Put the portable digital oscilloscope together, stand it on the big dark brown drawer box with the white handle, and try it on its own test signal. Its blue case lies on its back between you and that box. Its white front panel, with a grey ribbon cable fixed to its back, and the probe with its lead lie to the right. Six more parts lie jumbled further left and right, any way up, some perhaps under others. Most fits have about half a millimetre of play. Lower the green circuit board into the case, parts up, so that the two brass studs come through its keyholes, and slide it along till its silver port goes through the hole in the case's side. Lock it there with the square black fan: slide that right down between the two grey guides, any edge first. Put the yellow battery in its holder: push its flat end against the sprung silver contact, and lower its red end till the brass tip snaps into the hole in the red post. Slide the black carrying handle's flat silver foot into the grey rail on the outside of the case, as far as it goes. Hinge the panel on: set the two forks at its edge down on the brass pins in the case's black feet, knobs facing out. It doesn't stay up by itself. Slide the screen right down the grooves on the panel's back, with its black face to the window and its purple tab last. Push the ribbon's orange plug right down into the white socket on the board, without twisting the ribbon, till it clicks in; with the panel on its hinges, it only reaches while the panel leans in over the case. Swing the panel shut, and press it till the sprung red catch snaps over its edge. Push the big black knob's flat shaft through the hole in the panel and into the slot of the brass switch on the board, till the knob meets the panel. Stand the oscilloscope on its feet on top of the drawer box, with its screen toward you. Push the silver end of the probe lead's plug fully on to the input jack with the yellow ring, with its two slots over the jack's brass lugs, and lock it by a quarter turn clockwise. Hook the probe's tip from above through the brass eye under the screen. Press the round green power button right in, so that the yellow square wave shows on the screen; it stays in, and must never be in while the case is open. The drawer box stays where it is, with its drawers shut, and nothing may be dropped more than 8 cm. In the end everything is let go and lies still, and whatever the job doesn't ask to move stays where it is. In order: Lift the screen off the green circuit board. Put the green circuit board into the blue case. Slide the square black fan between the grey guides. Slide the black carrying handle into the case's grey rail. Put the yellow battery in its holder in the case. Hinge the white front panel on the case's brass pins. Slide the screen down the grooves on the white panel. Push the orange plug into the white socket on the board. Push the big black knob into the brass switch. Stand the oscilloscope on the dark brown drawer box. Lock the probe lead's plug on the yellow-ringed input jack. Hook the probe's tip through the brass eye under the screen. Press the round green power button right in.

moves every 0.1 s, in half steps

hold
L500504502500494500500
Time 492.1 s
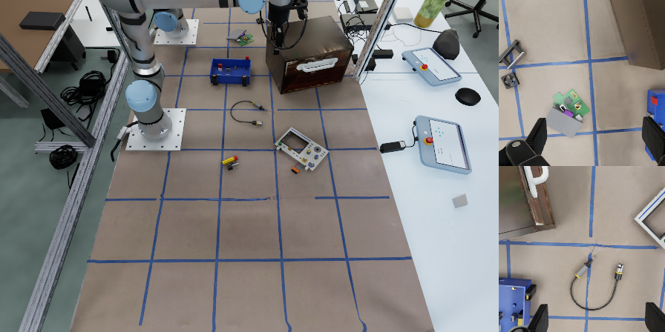C561 R521670471497600498504498400088 L512666592509600499493500400089

L500510502500488500500
L499518506498480500500
L499526508498472500500
L498534511496464501500
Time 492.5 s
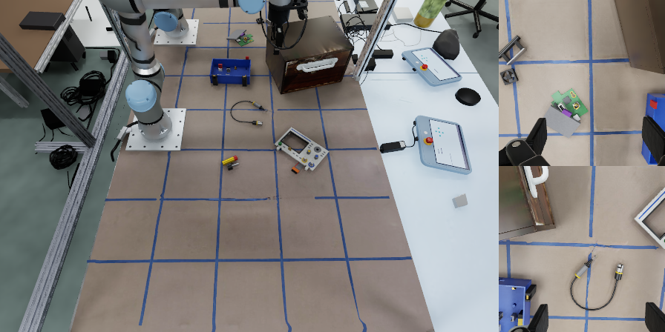C561 R521670471497600498504498400088 L512667592509600499500499400089

L498542512496456501500
L496548515496448501500
L494554515496442501500
L493560517496434501500
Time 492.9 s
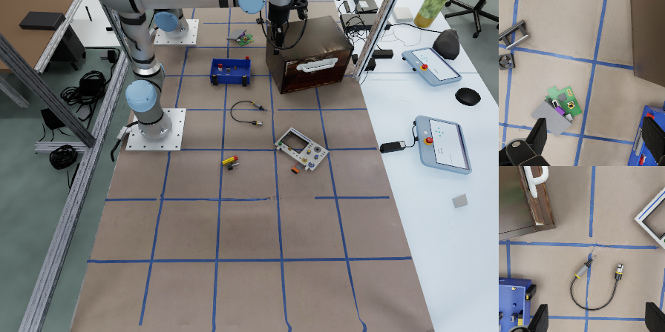C561 R521670471497600498504498400088 L512673594509600500520498402089

L491564520496428501500
L487570520494422501500
L485574523494418501500
L483578523494412501500
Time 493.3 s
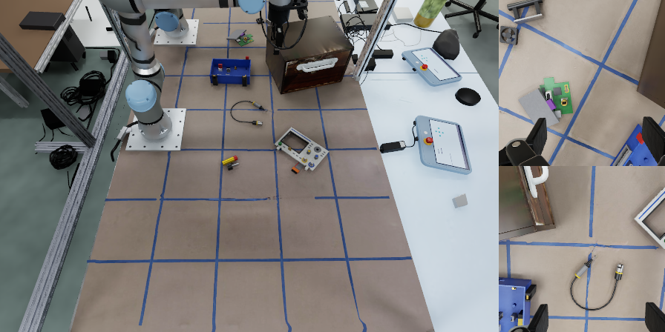C561 R521670471497600498504498400088 L511681596509600500549496413089

L479580524494410503500
L477582524494406503500
L474584524494404503500
L471586523494402503500
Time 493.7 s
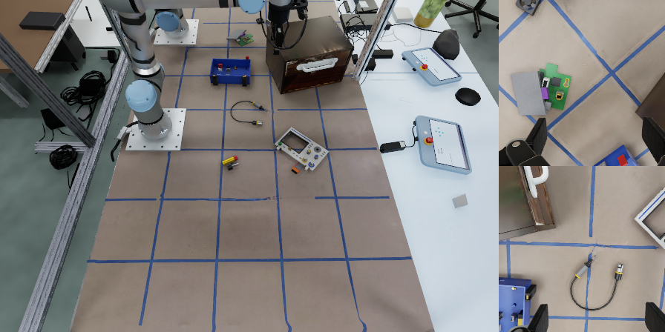C561 R521670471497600498504498400088 L508691599507600501578495438089

L469588523494400501500
L467588521496400501500
L463586520496398501500
L461584520496400503500
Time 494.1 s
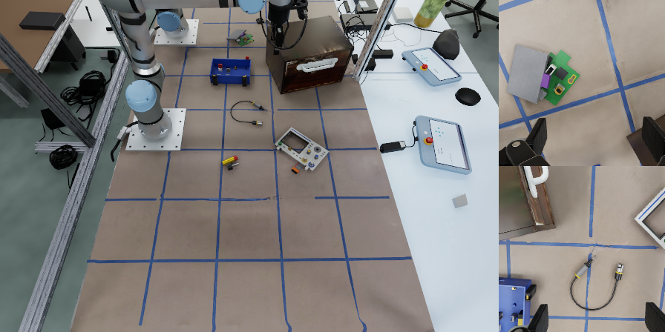C561 R521670471497600498504498400088 L504702601506600502597495475089

L458582519496400503500
L458580519496402503500
L456578517496404503500
L456576515496406503500
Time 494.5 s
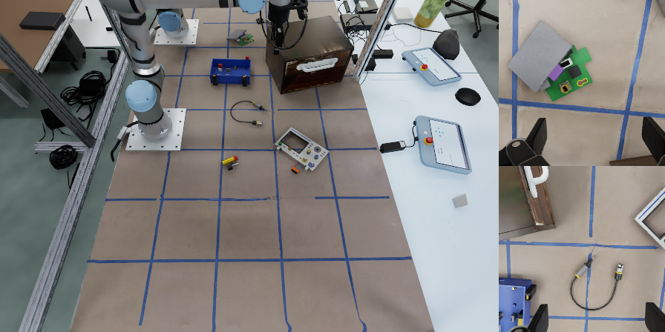C561 R521670471497600498504498400088 L499711604504600502599496516089

L456572513496410503500
L457568513498414502500
L457562511498418502500
L459558511498424502500
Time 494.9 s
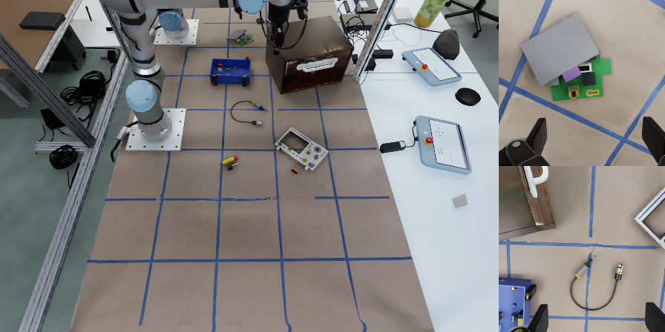C561 R521670471497600498504498400088 L494720605502600502586497550089

L461552508498430502500
L465548508498436502500
L466542505498444500500
L470536505500450500500
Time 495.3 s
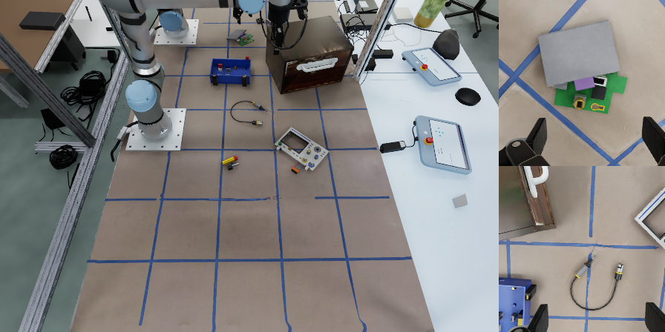C561 R521670471497600498504498400088 L490726606500600502570498572089

L476530504500458500500
L480524503500466500500
L486516502500476500500
L490510504500486500500
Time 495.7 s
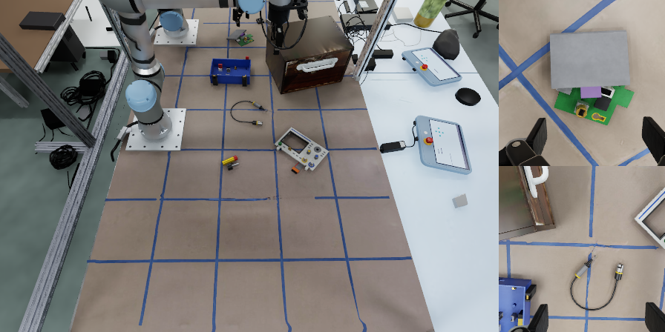C561 R521670471497600498504498400088 L487729606500600502558498581089

L494506503500492500500
L498502502
hold
hold
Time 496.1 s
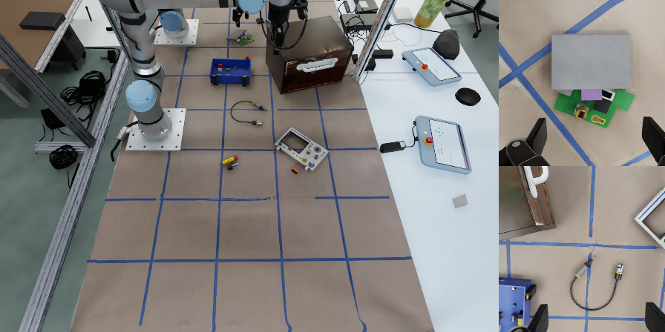C561 R521670471497600498504498400088 L487729606500600502556498583089

hold
L500508500500500500460
L500516500498500500460
L500518500498500500460
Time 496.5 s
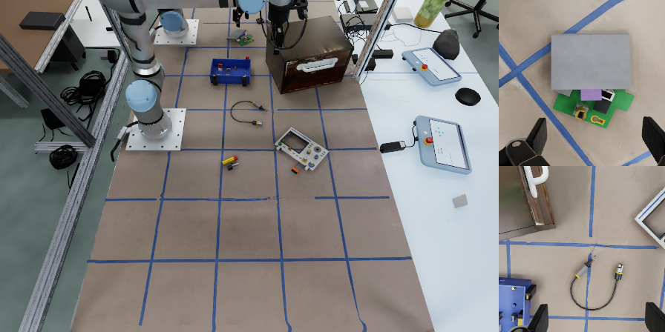C561 R521670471497600498504498400088 L487730607500600502556498583081

L500524502
L500526502498500500470
L500524502498500500485
L500526502498500500494
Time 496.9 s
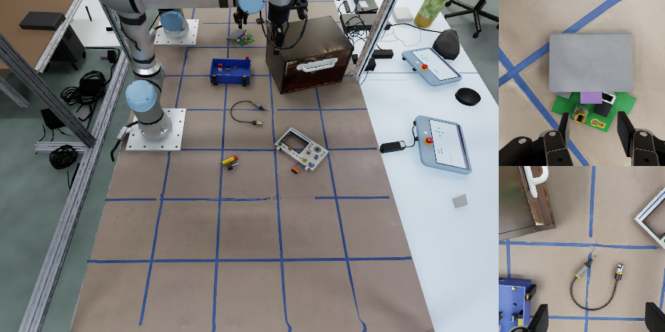C561 R521670471497600498504498400088 L487733607500600501555499583046

L500528502498500500494
L500524500
L500526500
L498526500
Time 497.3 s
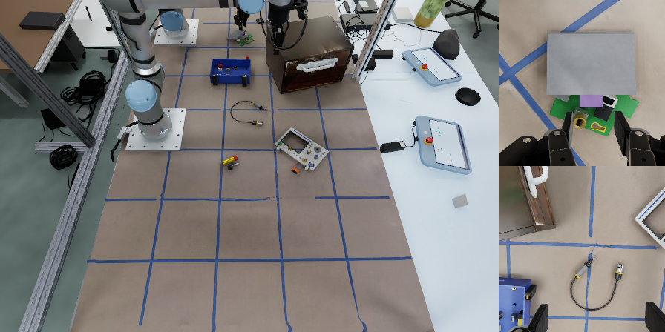C561 R521670471497600498504498400088 L487735607500600501555500583043

L498526500
L498524500
L500524500
L500522500
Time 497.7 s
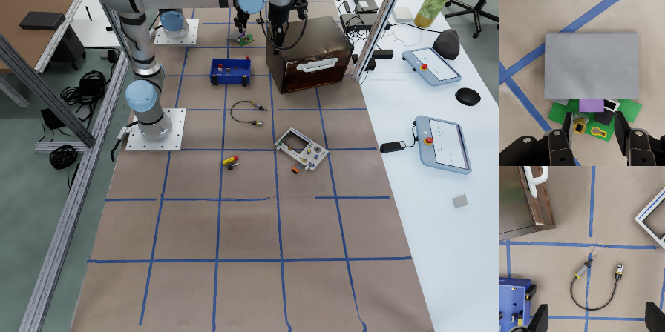C561 R521670471497600498504498400088 L487738607500600501555500583043

L500522500
L500518500
L500516498
L500516498
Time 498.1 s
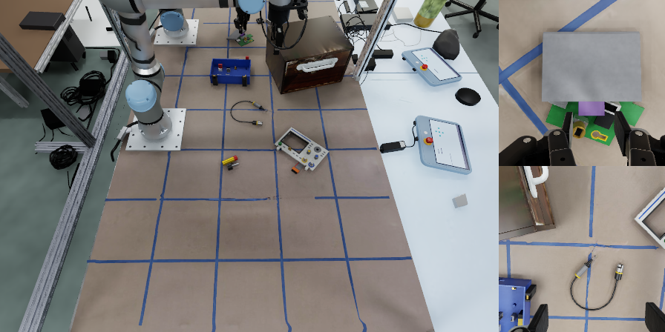C561 R521670471497600498504498400088 L487740607500600500555500583043

L500514498
L500514498
L500512498
L500512498
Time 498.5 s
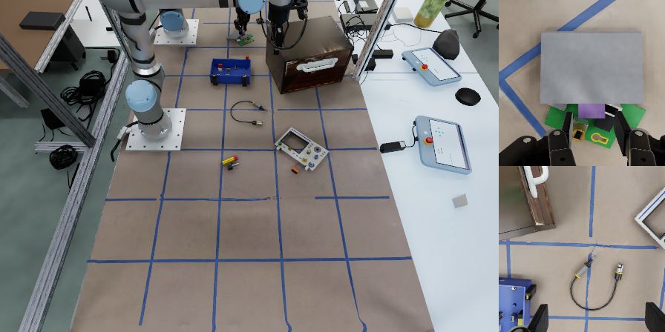C561 R521670471497600498504498400088 L487742607500600500555500583043

L500512498
L500510498
L500510498
L500508498
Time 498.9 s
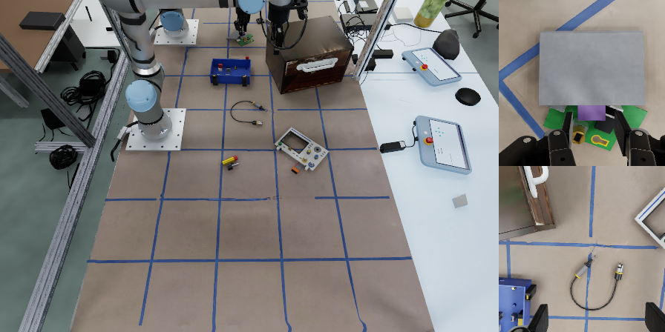C561 R521670471497600498504498400088 L487743607500600500555500583043

L500508498
L500508498
L500508498
L500508498
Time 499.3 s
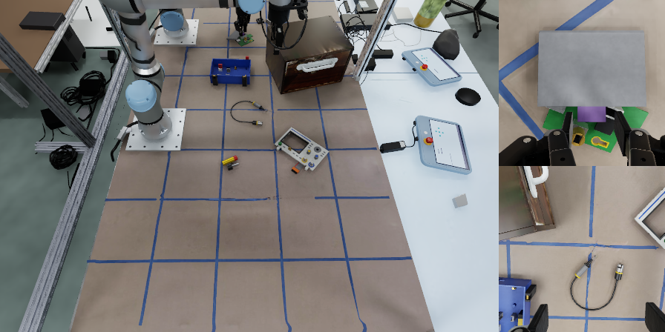C561 R521670471497600498504498400088 L487744607500600500555500583043

L498508498
L498508498
L498508498
L500506498
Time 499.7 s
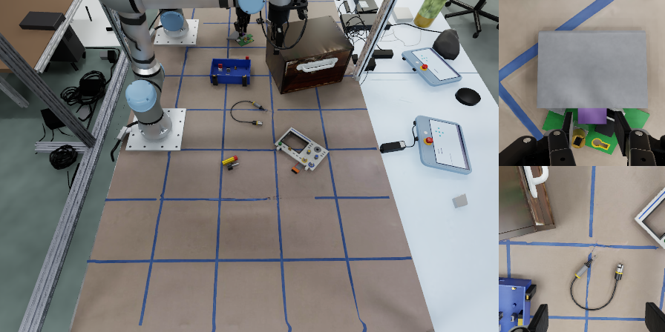C561 R521670471497600498504498400088 L487745607500600500555500583043

L500506498
L500504498
hold
hold
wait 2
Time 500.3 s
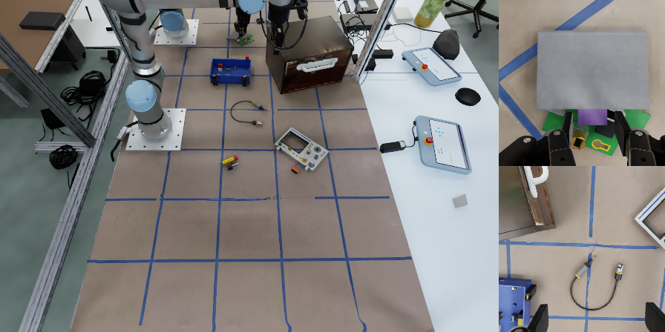C561 R521670471497600498504498400088 L487745607500600500555500583043

L500500498500500500460
L500500500500500500460
L500500500500500498460
hold
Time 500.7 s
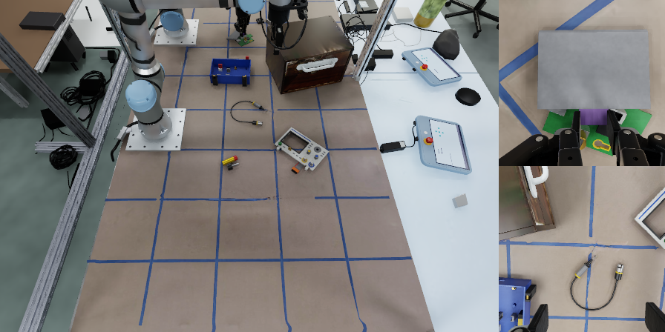C561 R521670471497600498504498400088 L487745607500600500555500583028

L500488500500500500473
L500478500500500500473
L500444502500500500473
L502414502
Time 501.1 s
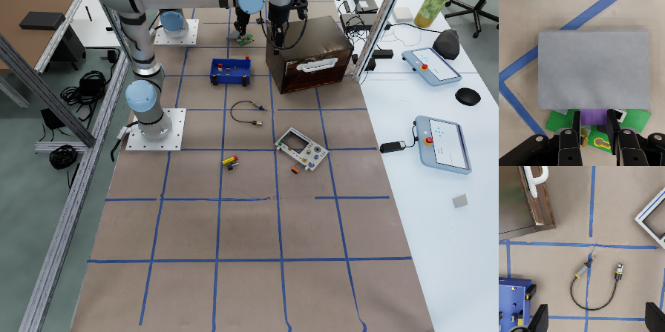C561 R521670471497600498504498400088 L486743607500600500556500583028

L502386502
L502368502
L502392502
L502424502
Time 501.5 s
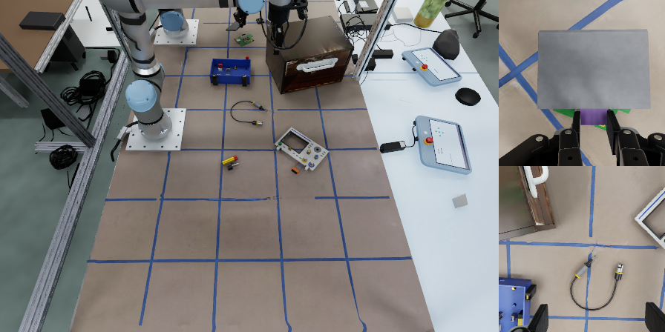C561 R521670471497600498504498400088 L487730607500600500556500583028

L500454502
L501476504
L503486504
L503492504
